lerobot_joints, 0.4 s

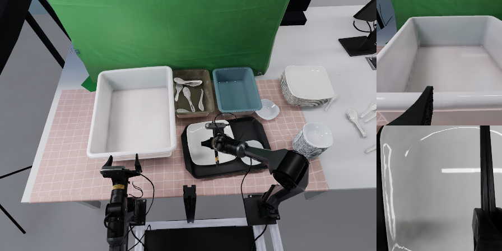R joints 48 90 -52 -30 41 69, 273 -98 97, 43 1 -90, 0 -100 -1, 12. L joints 1 1 -2 -2 16 4, 181 303 183, 98 3 -19, 3 -100 -3, 100. Camera -159 36 1055, 48 -1 -87, -4 -100 -1
{"right_j1.pos": 48.1, "right_j2.pos": 89.9, "right_j3.pos": -51.7, "right_j4.pos": -30.3, "right_j5.pos": 40.9, "right_j6.pos": 69.4, "right_grip.pos": 12, "left_j1.pos": 1.3, "left_j2.pos": 0.7, "left_j3.pos": -1.6, "left_j4.pos": -2.1, "left_j5.pos": 16.0, "left_j6.pos": 3.5, "left_grip.pos": 100}

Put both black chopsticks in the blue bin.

{"right_j1.pos": 37.3, "right_j2.pos": 90.8, "right_j3.pos": -60.3, "right_j4.pos": -24.7, "right_j5.pos": 42.5, "right_j6.pos": 60.0, "right_grip.pos": 0, "left_j1.pos": -5.3, "left_j2.pos": 12.9, "left_j3.pos": -10.0, "left_j4.pos": -3.2, "left_j5.pos": 19.5, "left_j6.pos": 12.5, "left_grip.pos": 92}
